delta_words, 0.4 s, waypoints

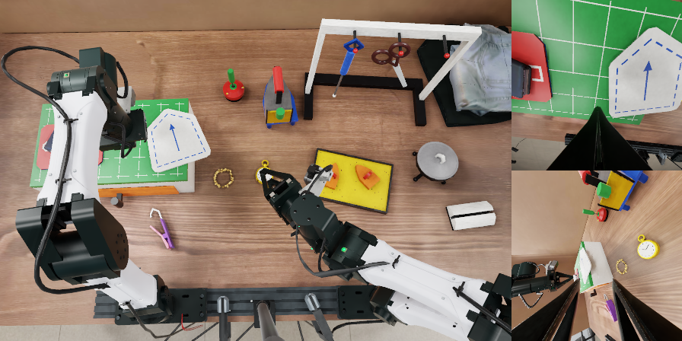R 26 742 230, -53 40 75, 34 91 -24, 42. L -271 738 310, -1 100 3, 98 0 17, 0. Camera 903, 0 95 32, 100 0 0

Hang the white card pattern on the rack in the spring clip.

R left 117 down 45 away 27 tipaway 9 cw 3 tipleft 16 open 1 L right 0
